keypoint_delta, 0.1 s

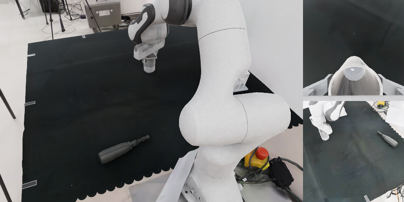R 4 670 999, 1 100 -1, 69 0 72, 66. Camera 750, 2 71 71, 100 -2 0

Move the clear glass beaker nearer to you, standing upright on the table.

R502472488503500504499500495
